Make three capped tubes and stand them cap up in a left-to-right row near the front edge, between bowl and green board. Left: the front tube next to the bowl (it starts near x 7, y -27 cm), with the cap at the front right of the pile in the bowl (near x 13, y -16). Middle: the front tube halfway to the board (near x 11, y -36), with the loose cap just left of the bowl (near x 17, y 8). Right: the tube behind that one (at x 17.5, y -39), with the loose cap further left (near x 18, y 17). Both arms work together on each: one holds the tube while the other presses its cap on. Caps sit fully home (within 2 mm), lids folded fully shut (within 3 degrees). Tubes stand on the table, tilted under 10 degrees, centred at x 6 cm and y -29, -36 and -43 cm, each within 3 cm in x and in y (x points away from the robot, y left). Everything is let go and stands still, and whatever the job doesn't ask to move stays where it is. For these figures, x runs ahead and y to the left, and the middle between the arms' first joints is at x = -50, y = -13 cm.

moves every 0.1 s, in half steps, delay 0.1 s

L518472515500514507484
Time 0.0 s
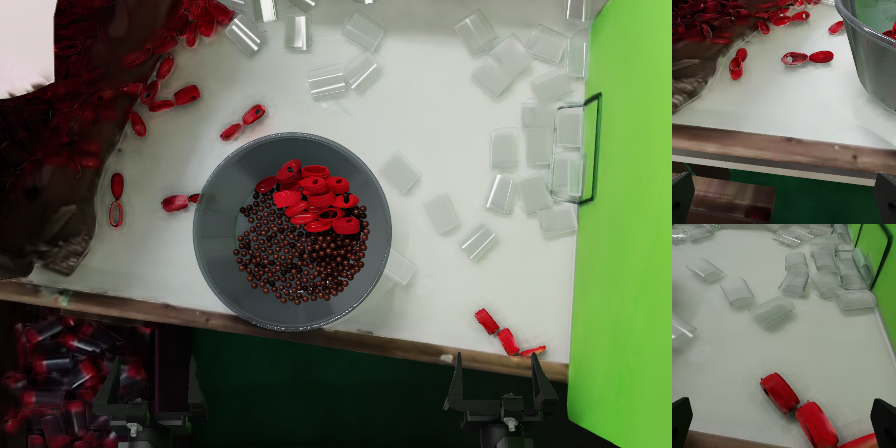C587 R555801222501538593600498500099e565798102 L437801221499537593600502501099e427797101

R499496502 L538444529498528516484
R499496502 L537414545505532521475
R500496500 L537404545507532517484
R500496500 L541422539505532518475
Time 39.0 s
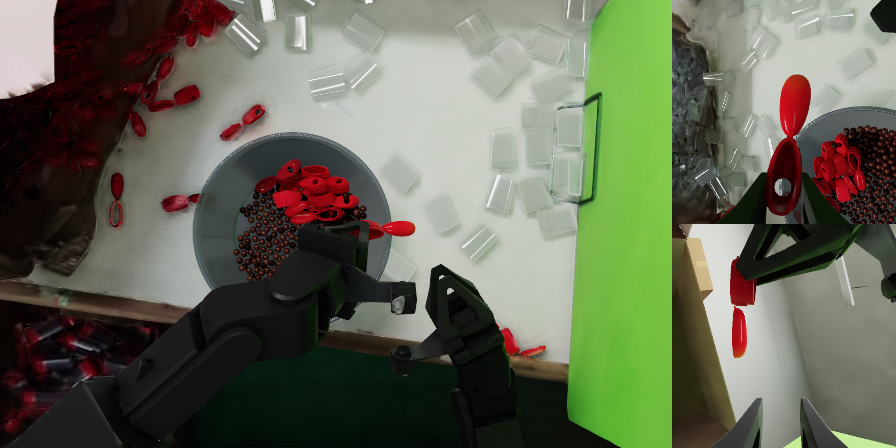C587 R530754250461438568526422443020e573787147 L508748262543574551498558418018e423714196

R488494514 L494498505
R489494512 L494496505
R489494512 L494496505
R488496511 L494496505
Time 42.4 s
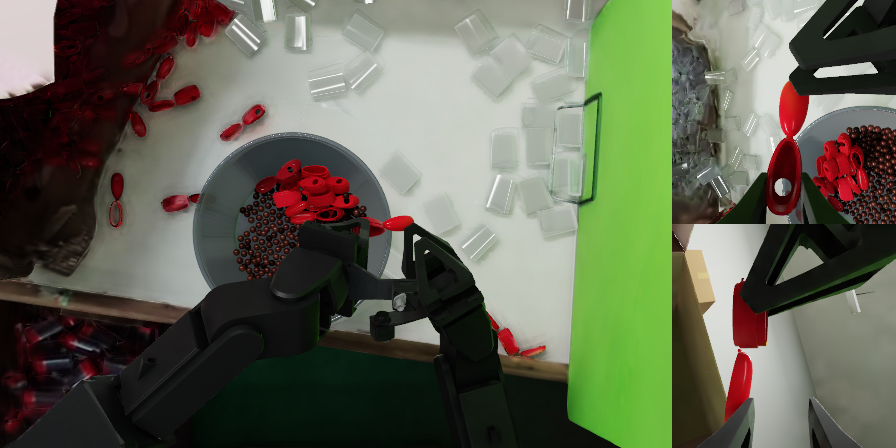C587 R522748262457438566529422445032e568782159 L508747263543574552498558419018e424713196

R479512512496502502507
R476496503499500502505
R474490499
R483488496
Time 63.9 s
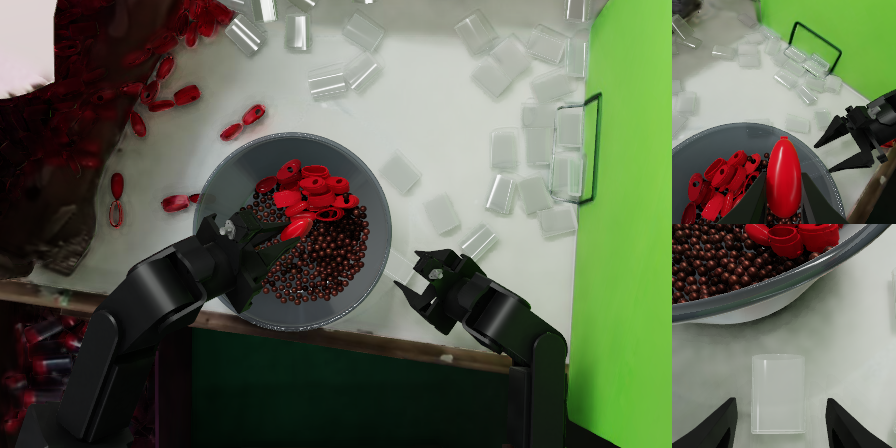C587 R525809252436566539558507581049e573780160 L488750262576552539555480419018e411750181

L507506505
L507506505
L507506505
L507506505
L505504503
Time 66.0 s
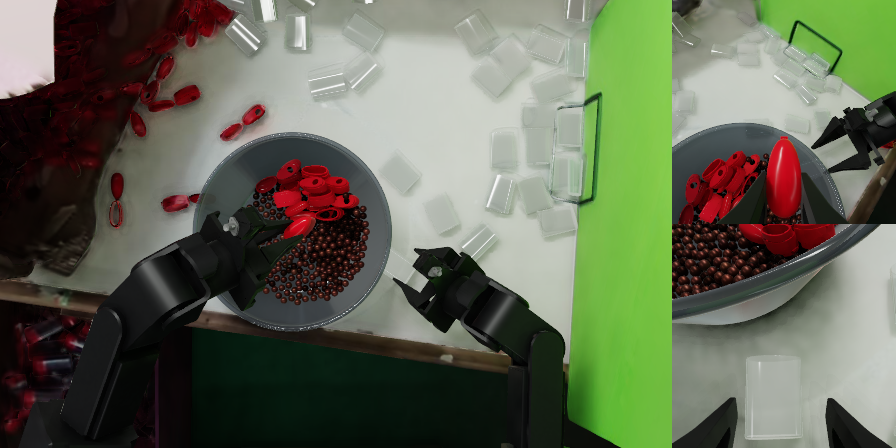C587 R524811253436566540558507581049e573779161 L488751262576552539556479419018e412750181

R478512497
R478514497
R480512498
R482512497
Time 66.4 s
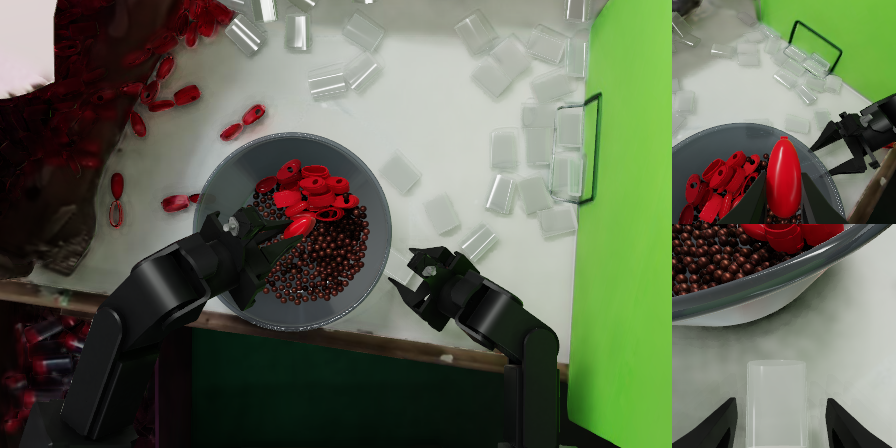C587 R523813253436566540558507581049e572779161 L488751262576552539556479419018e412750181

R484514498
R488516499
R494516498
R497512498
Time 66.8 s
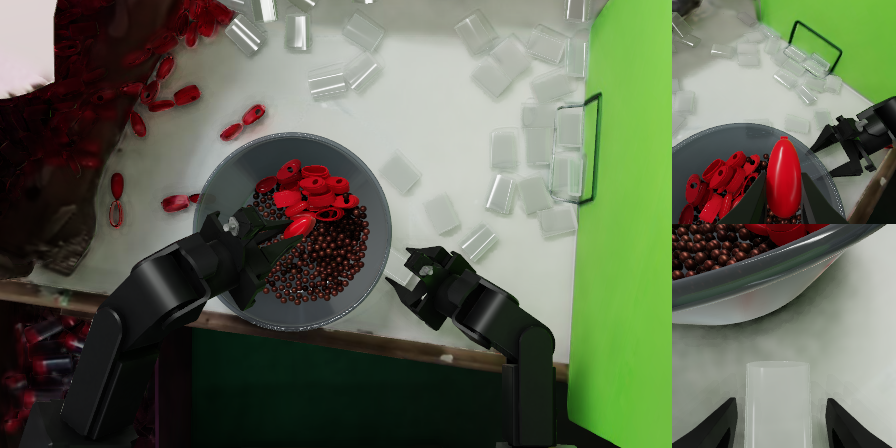C587 R522815253435565540558508581049e572779162 L488751262576552539556479419018e412750181

R495514497
R495516497
R495518497
R497518498
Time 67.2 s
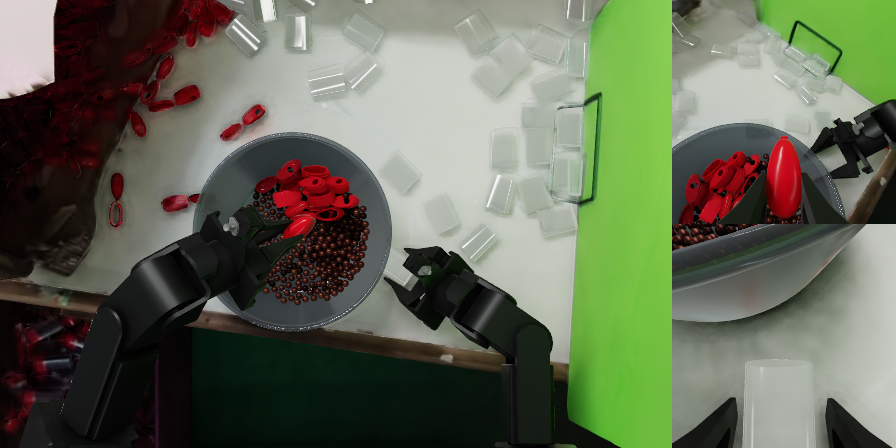C587 R521817253435565540558508581049e572779162 L488751262576552539556479419018e412750181

R498520496
R500500500500500500500
R500500500
hold
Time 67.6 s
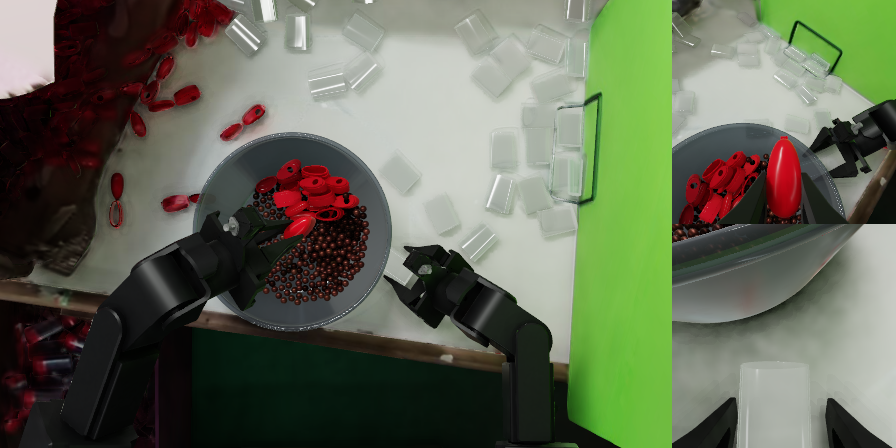C587 R521817254435564540557507582049e572778163 L488751262576552539556479419018e412750181

hold
R500502500500500500483 L501504498499500502500
R500502500500500500483 L501506498
R498500499500500500492 L503504500
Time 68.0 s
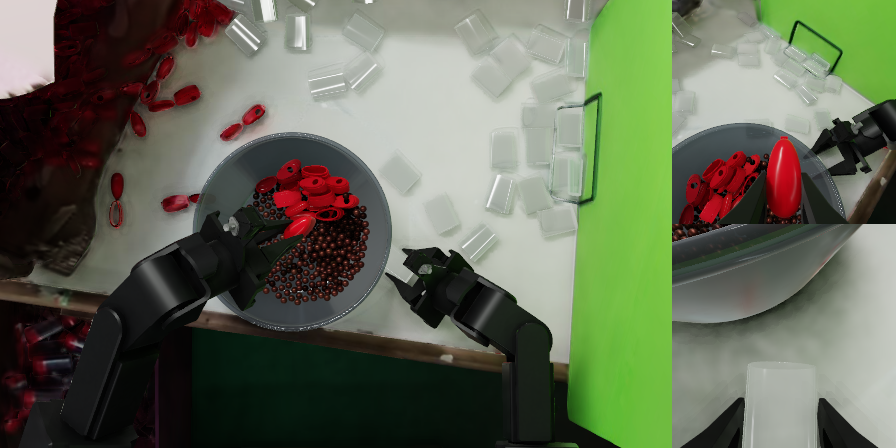C587 R521817254435564540557508581039e572778163 L488751262576552539556479419018e412750181

R500500500501500498494
R498502499501500498494
R498500499500500500495
R510486492500500500505
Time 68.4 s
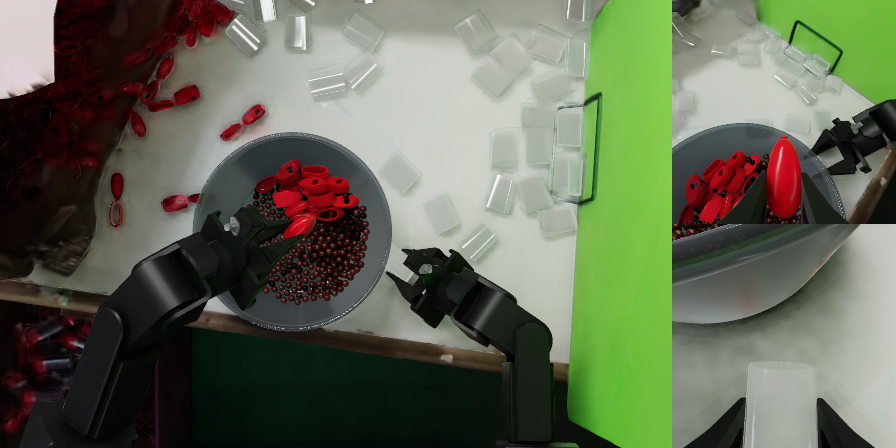C587 R521817254435564540558508581037e572778163 L489751262576552539556479419018e412750181

R519470487
R525456488
R526458484
R522452486507502500500
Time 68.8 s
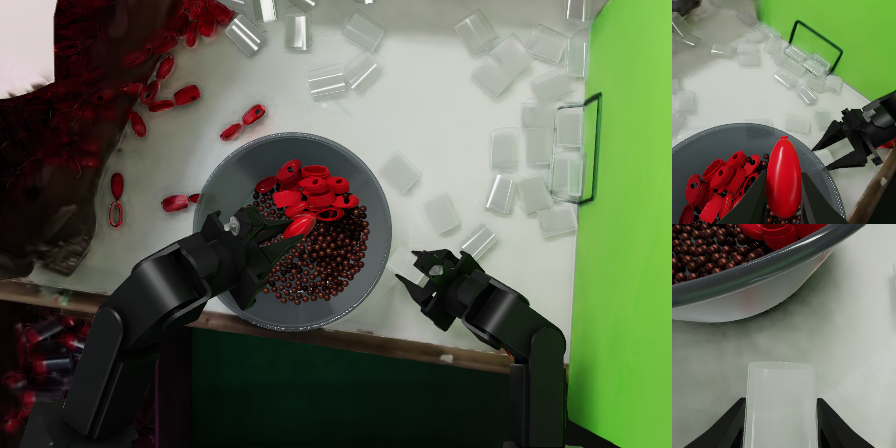C587 R525811253435565540558508581037e574779161 L489751263576552539556479419018e412750181

R521442488511504498500
R514430490518508495500
R509422494525510496500
R501430491525506496500
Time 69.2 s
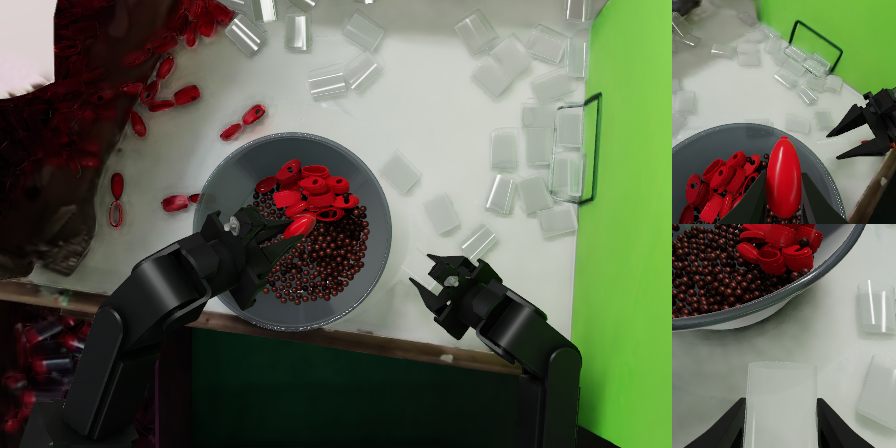C587 R529799252438563547561501579037e574781157 L489751263576552539556479420018e412750181

R496432502528506498500
R492430511532506500500
R491452506522504501500
R478464514524498504500
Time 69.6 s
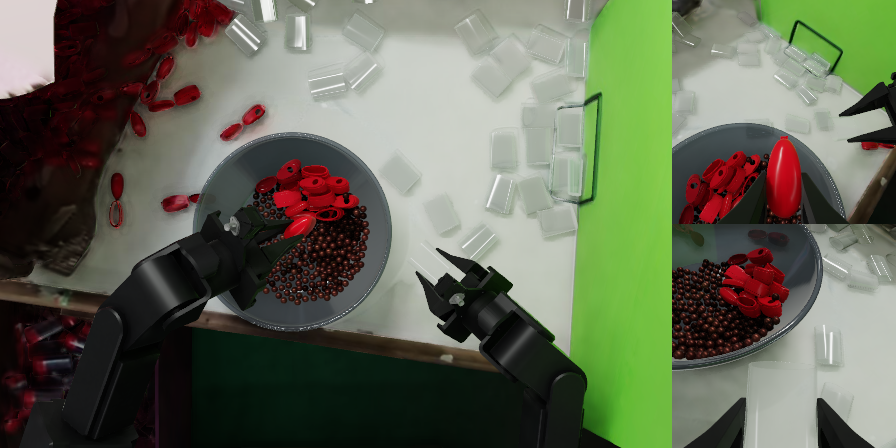C587 R530786254442554561565485575037e574783155 L489751263576552539556479420018e412750181

R472466529533494509500
R473464535535494510500
R477466540533496509500
R476470537531494507500
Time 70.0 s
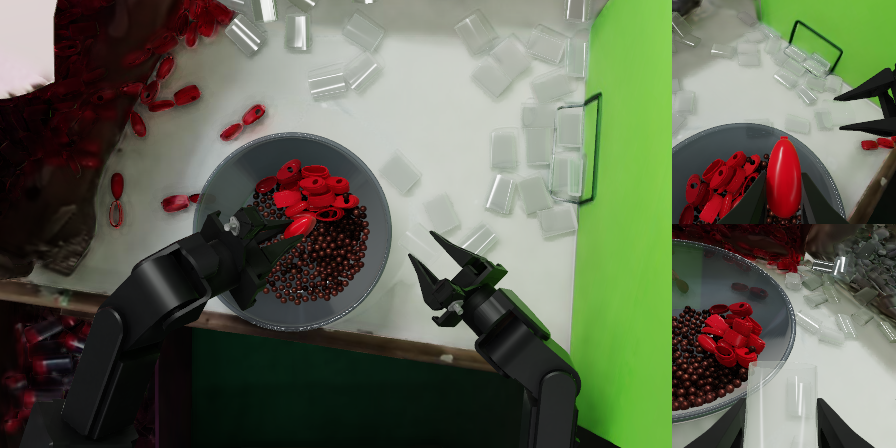C587 R527777261438533571565471570037e574782156 L489751263576552539556479419018e412750181

R474478533531492507500
R476486530530492509500
R479492527527490510500
R477500523526488508500
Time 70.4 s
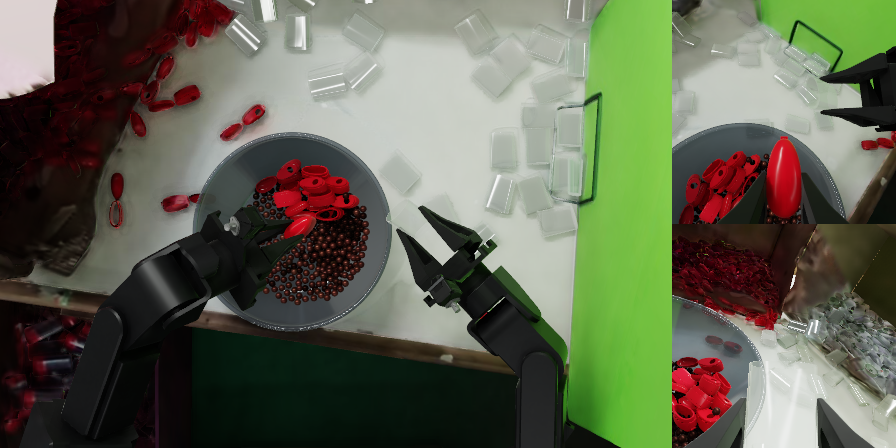C587 R522770268432508573565459564037e575779161 L489751263576552539556479419018e412750181

R476504520526486511500
R471510516525484513500
R466518513522484511500
R461514510521484512500
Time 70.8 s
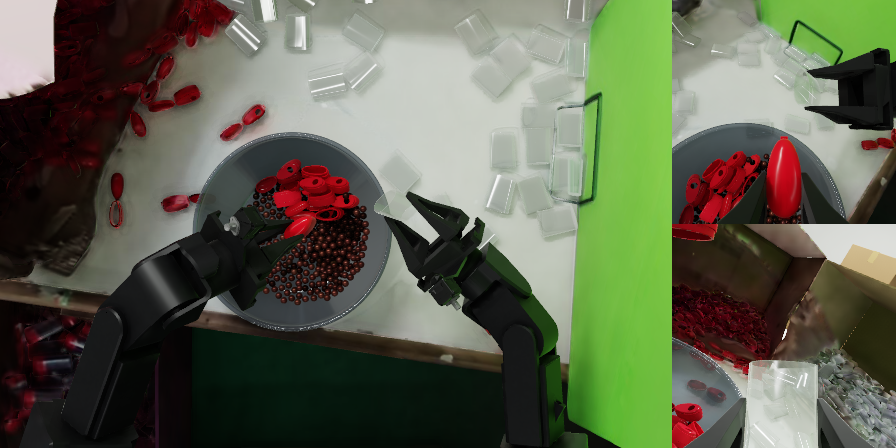C587 R518767272426483565563450560037e574774167 L489751263576552539556479420018e412750181

R457508506521482512500
R451502504519482511500 L504502501
R453498504518484510500 L508504503
R466504500508490506500 L506502502
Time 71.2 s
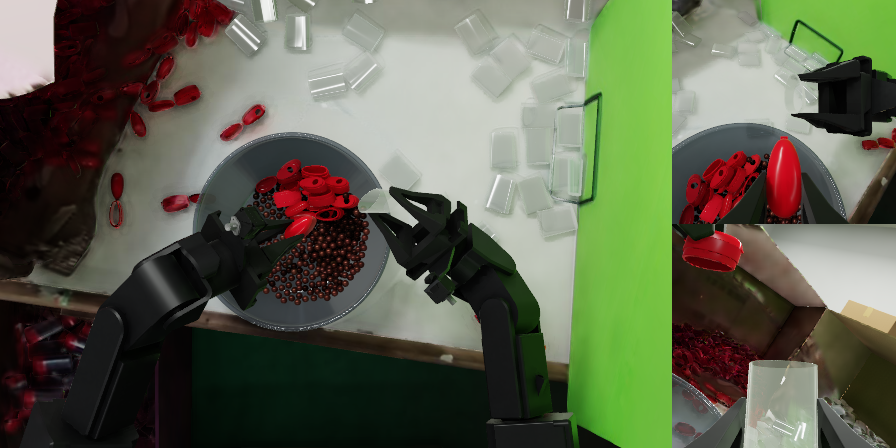C587 R512765273421464551561445557037e571768174 L489752263576552539556480420018e412750181

R470504498505492503500 L503502502
R471498492508490506500 L500502503
R466494496508492503500 L503502502
R466490496508492503500 L504502501
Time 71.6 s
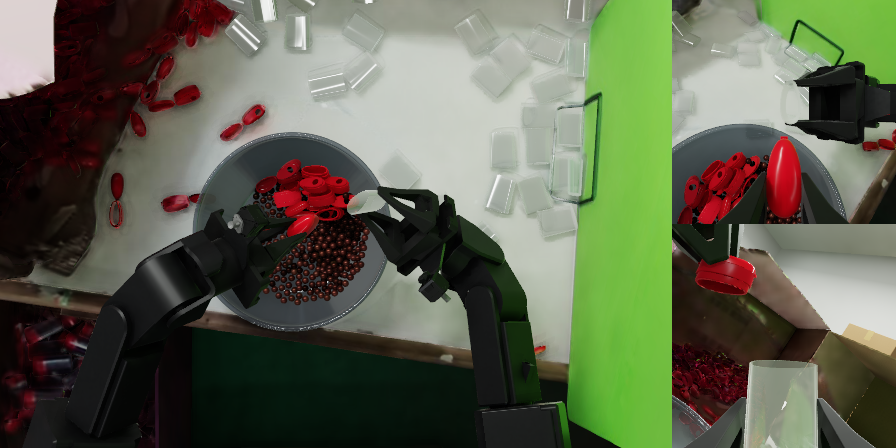C587 R509764272421458544561444556037e567765178 L489752263576552539556479420018e413750182

R470494494505492503500 L504500501
R480502498
R483504496 L503504502
R486504495 L507508505
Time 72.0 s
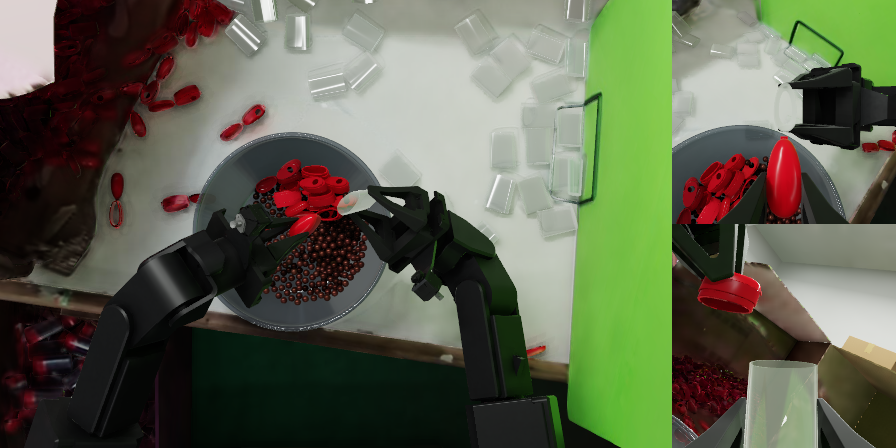C587 R506763272421455540561444556037e565763180 L490752263576552539556479420018e413750182

R485502494 L509508504
R485502494 L510508502
R485502494 L506504502
R485502494
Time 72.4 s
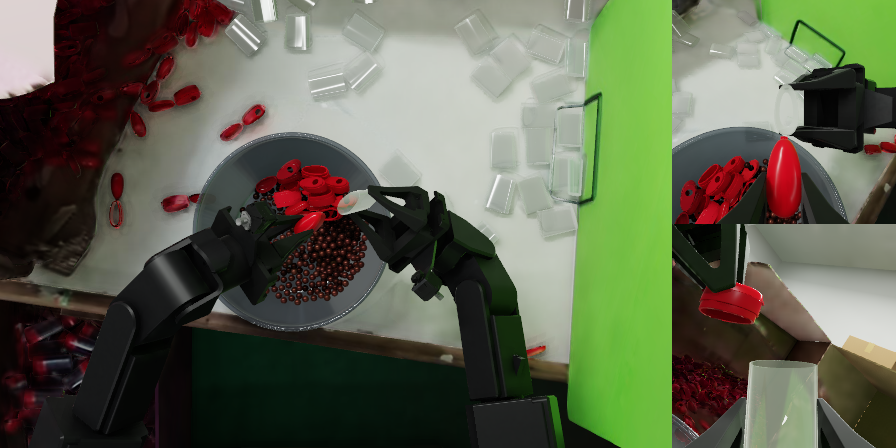C587 R506763272421455540561444556037e565763180 L491754264576552539556479420018e415750182

R485502494
R485502494
R485502494
R488502496
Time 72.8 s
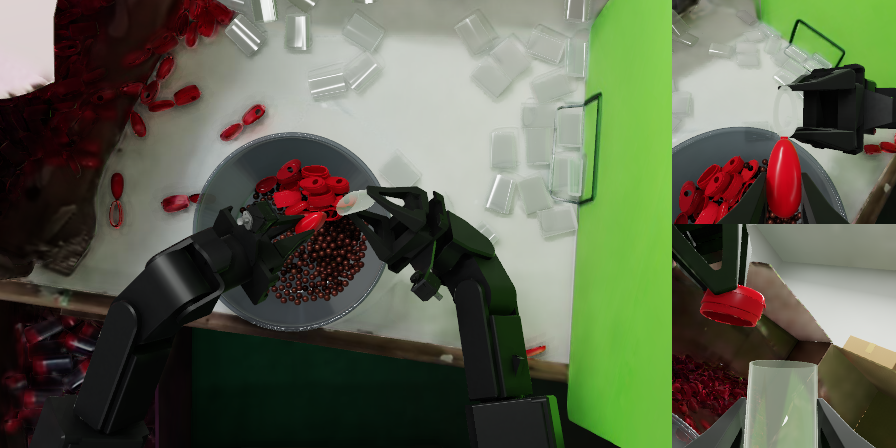C587 R506763272420455540560444557037e565763180 L492754264576552539556479420018e415750182

R494502498
hold
hold
hold
hold
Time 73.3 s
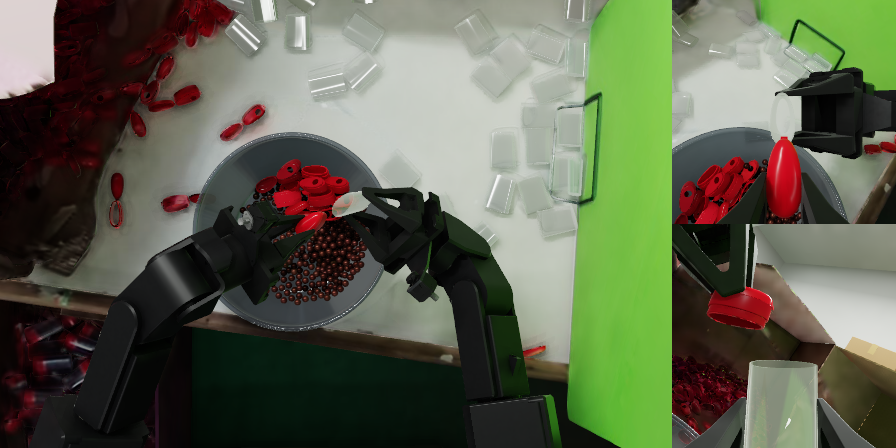C587 R505763272420455540560444557037e564763180 L492754264576552539556479420018e415750182

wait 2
L507500505500498500490
L511500508499498502490
L514498505
L514498505499502502490
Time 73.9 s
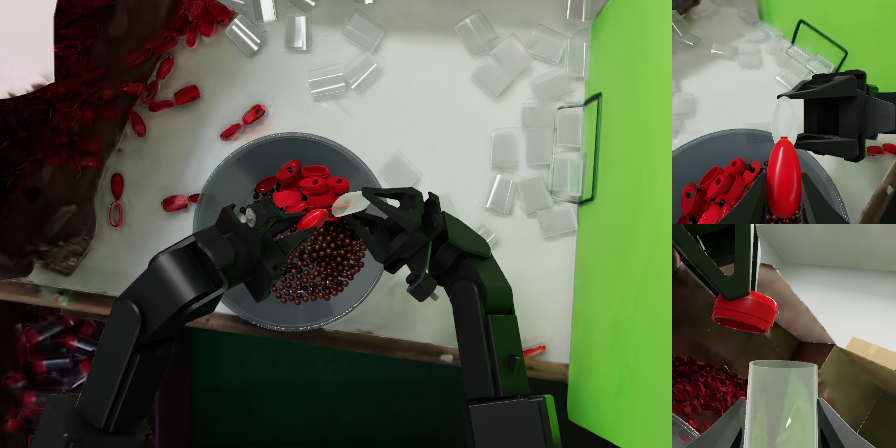C587 R505763272420455539560444557037e564763180 L493754265575553540556480420018e416750183

L511502508
L510504507496500502490
L514504505
L515500506497500500490
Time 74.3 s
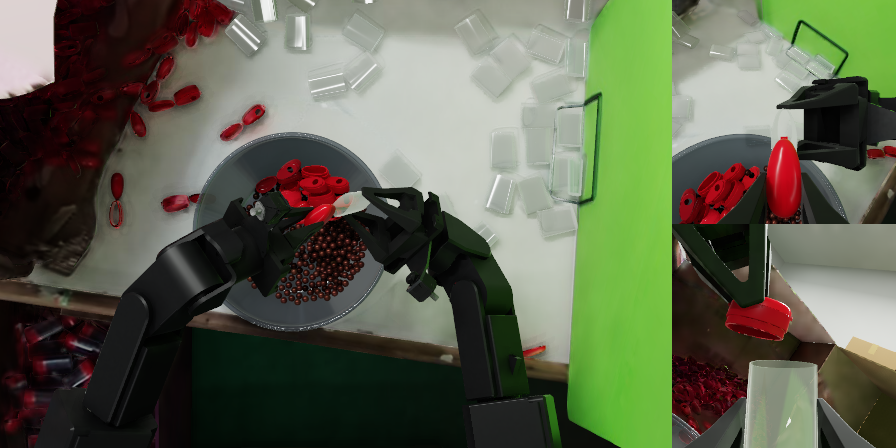C587 R505763272420455539560444557037e564763180 L495754266575554539556479420018e418748185

L513502506
L508500503
hold
hold
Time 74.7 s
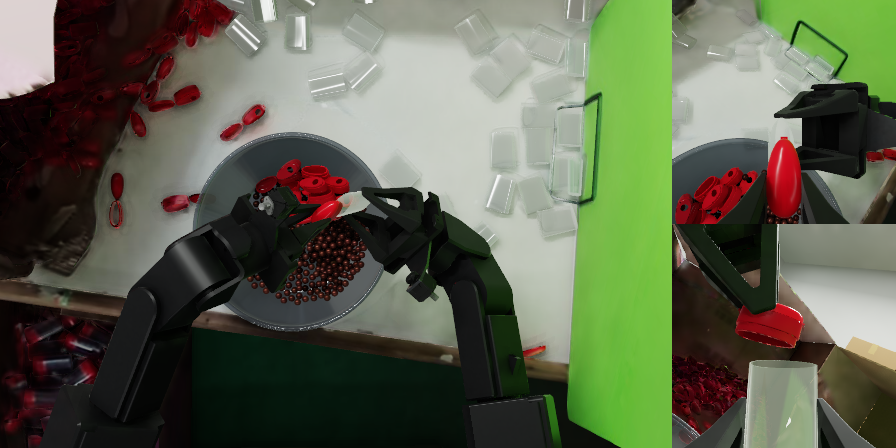C587 R505763272420455539560444557037e564763180 L496754267575554538556479420018e419747186

hold
L503502502
L505506503
L507510505501500498490
L506510502
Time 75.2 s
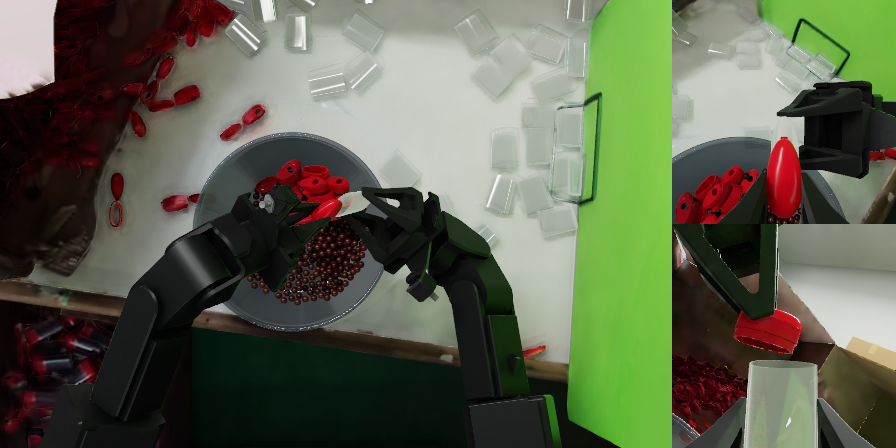C587 R505763272420455539560444557037e564763180 L496755268574555539557479421018e420747186

L506512499
L506512499
L507512500
L507512500
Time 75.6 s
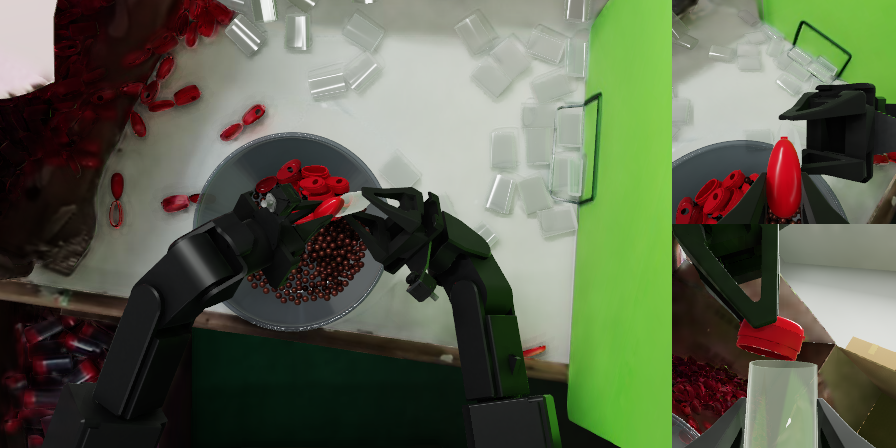C587 R505763272420455539560444557037e564763180 L497756269575554539557479420018e420747186

L507512500
L506512499
L507512497
L505510496
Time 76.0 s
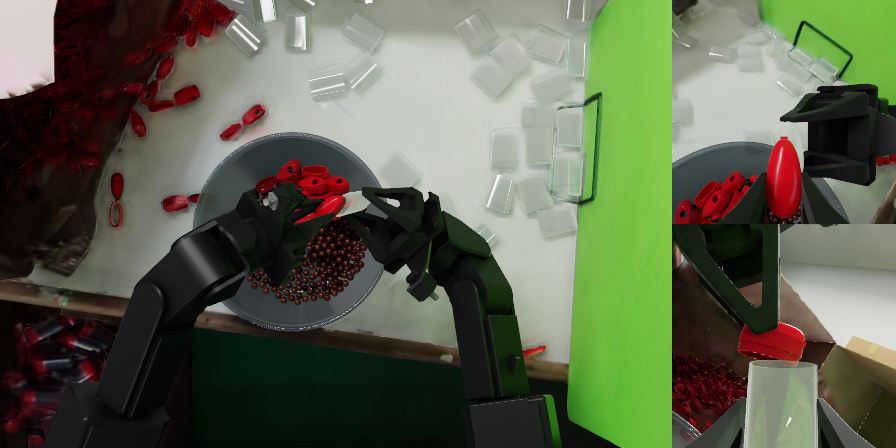C587 R505763272420455540560444557037e564763180 L497756269575554539557479421018e421747186

L505508496
L505508496
L505508496
L505508496
L505506496
L504504498
L504504498
L503504500
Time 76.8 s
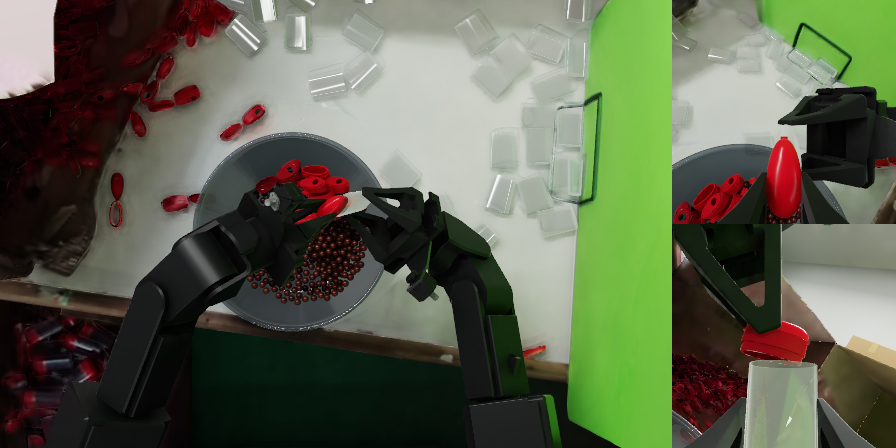C587 R505764272420455540560444557037e564763180 L498756269575553540557479420018e421747186

L503504500
L501504498
L501506498
L501506498
L501506498
L501506498
L501506498
L501504498
L501504498
L501504498
L501504498
L501504498
L501504498
L503504495
L505502493498500503490
L506502492
L511500491
R497498498 L510500492501502498490
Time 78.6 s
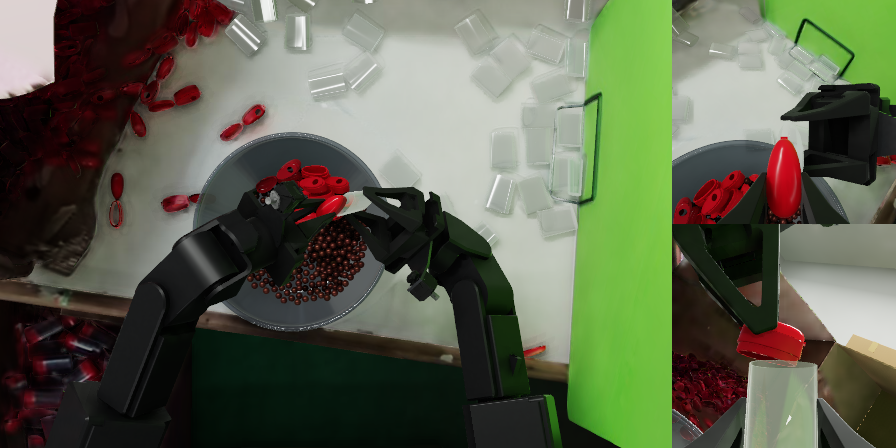C587 R505764272420456540560444557037e564763180 L498757269574555539558479421018e421747186

R497496498 L511502495
R498498499 L511500495
R497498498 L510498497
R497496498 L510498500
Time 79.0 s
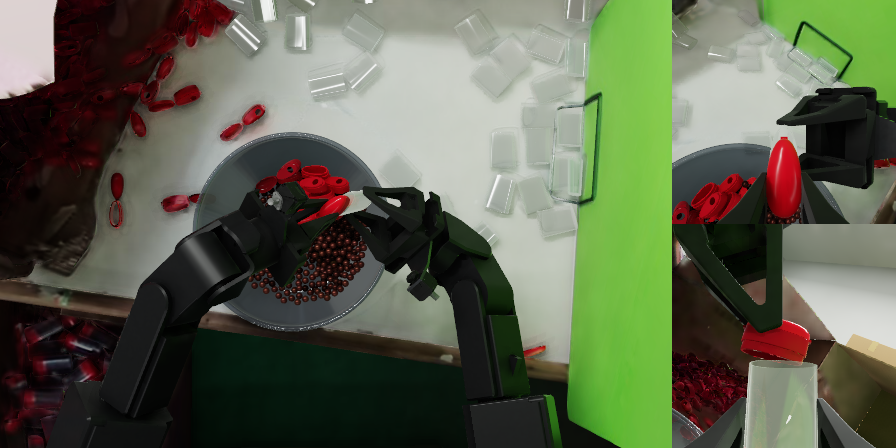C587 R505764272420456540560444557037e564763180 L499756269574554540557479421018e422747187

R497496498 L512498501
R497496498 L506500502
R497496498 L503504500
R497496498 L500506500
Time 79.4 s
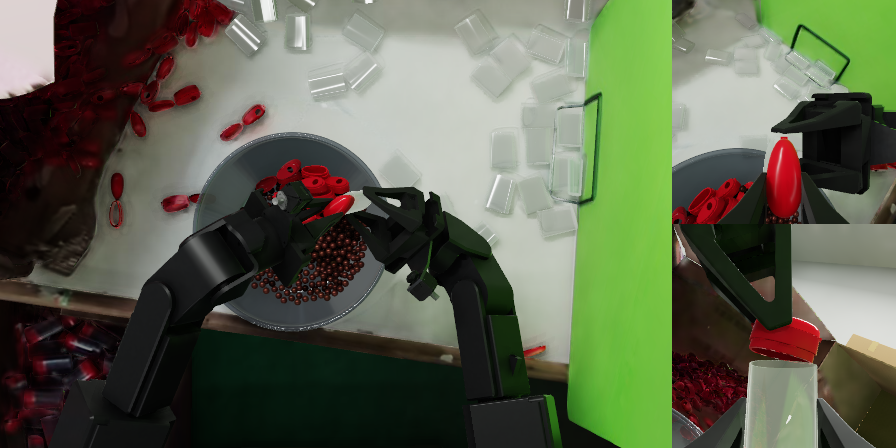C587 R505764272420456540560444557037e564763180 L500755269575554539557479420018e422747187

R497496498 L500506500
R497498498 L500506500
R497496498 L500506500
R498496499 L500506500
R498496499 L500506500
R498496499 L499506502
R498496499 L499508502
L499508502
L497508500
L497510500
L496510502
L496512502
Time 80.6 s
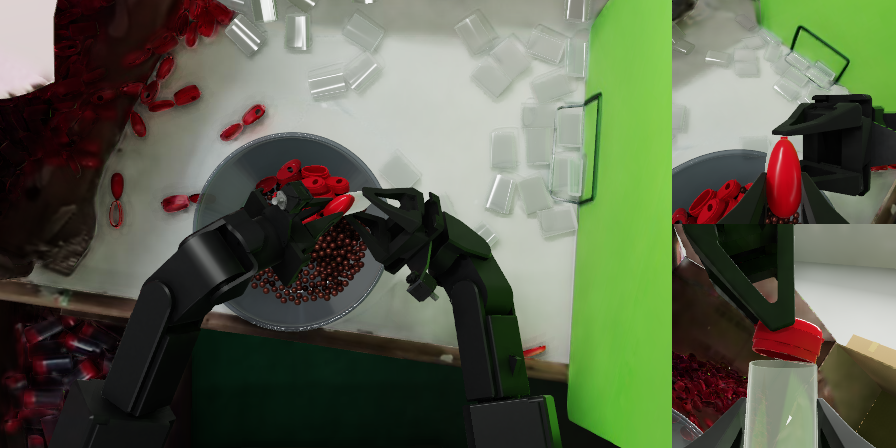C587 R505764272420456540560444557037e564763180 L500755269575553539557479420018e422747187

L497512500
L498510499
L498508499
L498508499
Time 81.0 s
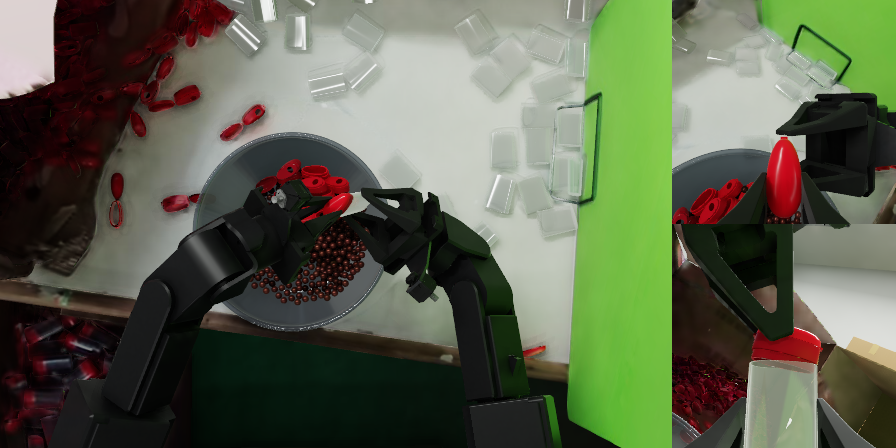C587 R504763272420455539560444557037e564763180 L500756270575553539557479420018e422747187

L498508499
L498508499
L498508499
L497510500502496494490
L494512501504496488490
L493512495504496488490
L490506498508496489490
R498498499 L488506496508494489490
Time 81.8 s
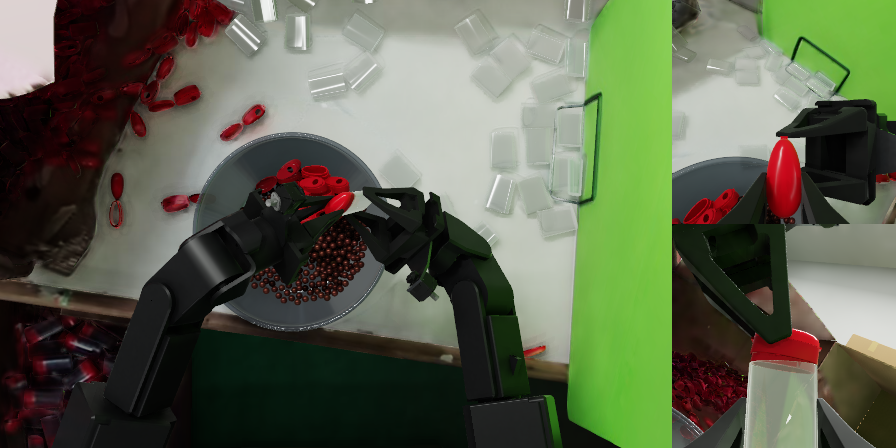C587 R505764272420456540560444557037e565763180 L500757270578547543557478421018e422750186

R497496498 L488508496505492489490
R496496499 L488510496509498491490
R496496499 L490512498510502492490
R496498499 L491512499505498493490
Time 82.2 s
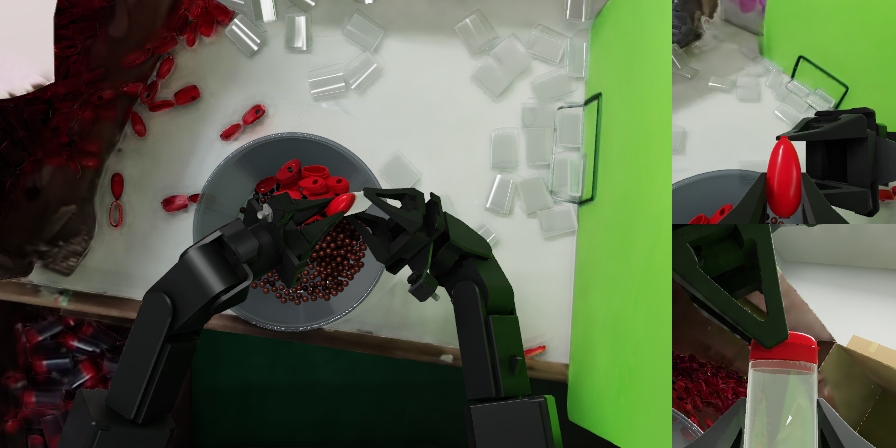C587 R505764272420455540560444557037e565763180 L501758270580537547557478421018e422754183

R496498499 L492510497502496494490
R496496499 L496512495
R496496499 L497514493
R496496499 L497514493
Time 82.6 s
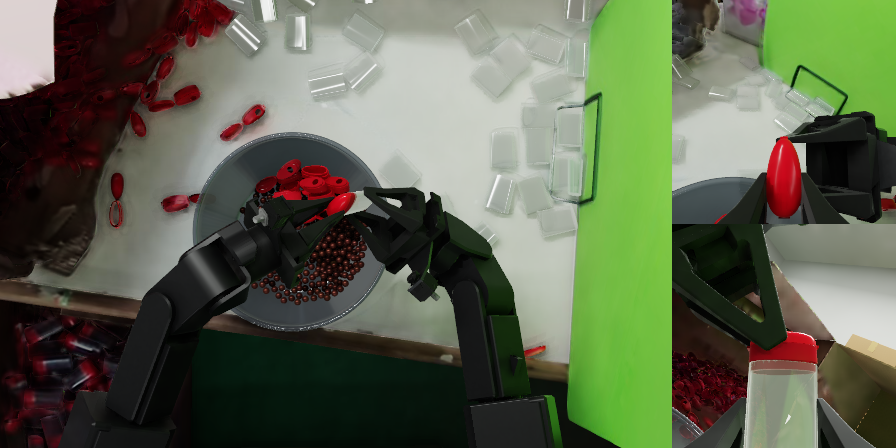C587 R505764272420456540560444557037e565763180 L501758270581533549557478421018e421755182

R496496499 L497514493
R496496499 L497514493
R496496499 L497514493
R496496499 L497512493
R496496499 L497514493
R496496499 L496512495
R496496499 L496512495
R496494499 L496514495496500502490
R496492499 L497514493
R497492500 L490506498
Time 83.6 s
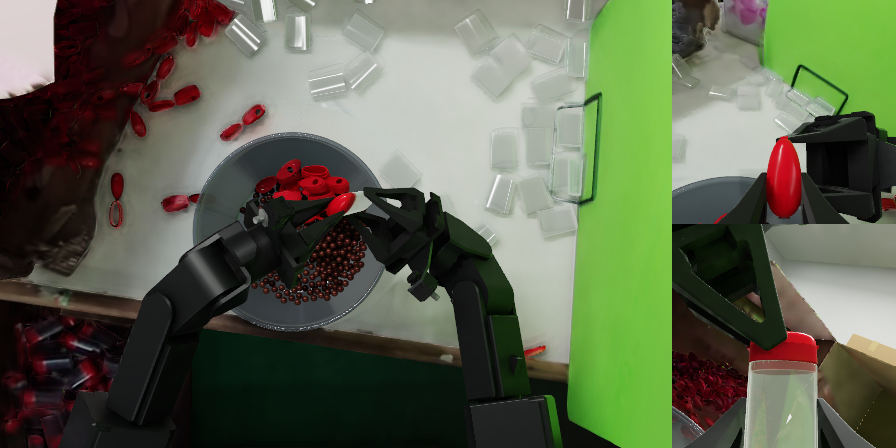C587 R505764272420456540560444557037e565763180 L501758270581533549557478421018e421755182

R497492500 L483498503497498500490
R497492500502500501520 L482500505
R500492500502500501520 L485500504
R516502499500502500512 L485498504
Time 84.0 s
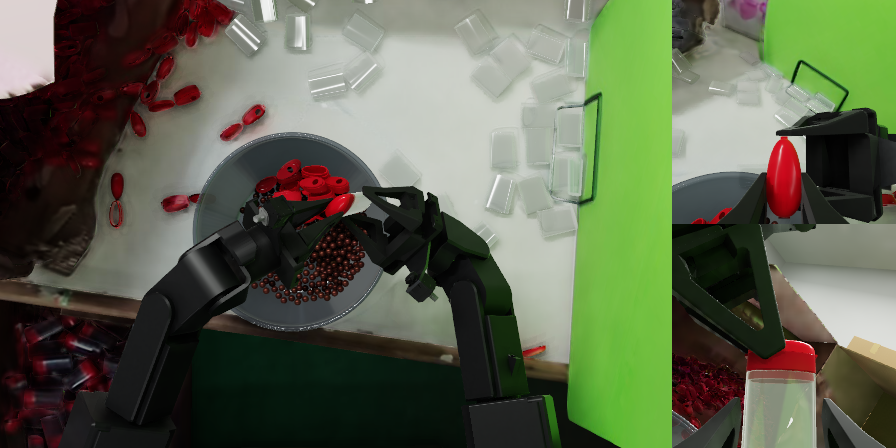C587 R503762272420454539560444557050e564763180 L500759270580535548557478421018e421755182

R542528496497504498500 L483486507
R553542494495506497500 L484482508
R562548492493508495500 L484482508
R563550491493508495500 L483484507
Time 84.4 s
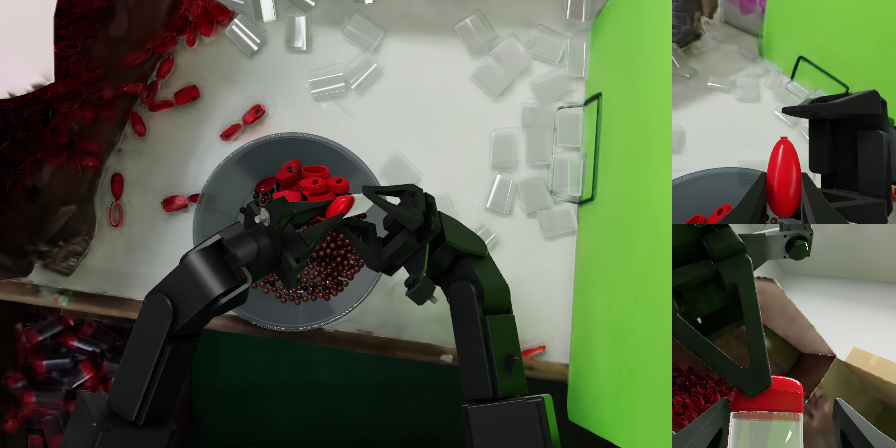C587 R504760270420452536559443557057e565764180 L500760269580536548557477421018e421755182

R558548487493506495500 L484482508
R548544480483516496500 L494490498510500507490
R546542473475528494500 L505496489516502516490
R544536458477530494500 L514490480516504519490
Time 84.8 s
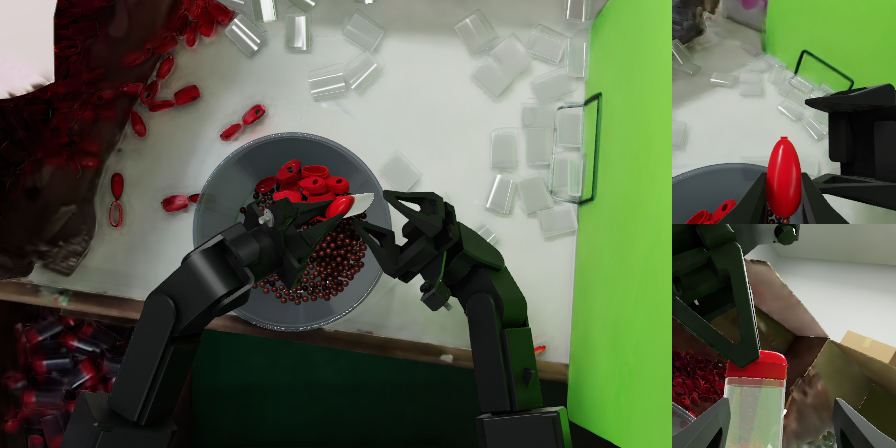C587 R510764269422457546563446556057e569769174 L501763269578539548558481421018e421755182

R540524460480528493500 L515476479518504515490
R534508463482526497500 L513472482521504515490
R530506465481526496500 L514476480520504517490
R527516465478526497500 L517478480520504517490
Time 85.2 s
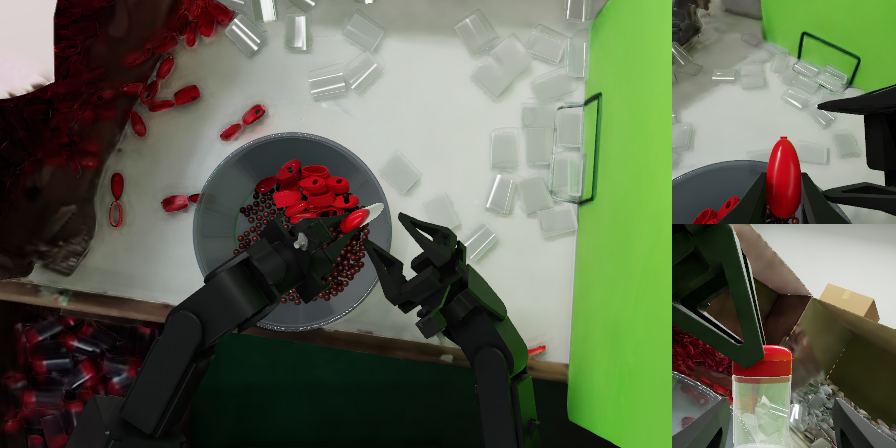C587 R514766263432468566572452550057e571782158 L505764265573545550557498418018e422756182

R523518465477526498500 L522476479518506515490
R525518468477526498500 L521474481518506515490
R528518471477524498500 L519472484521506515490
R526518477477522498500 L520468482521506512490
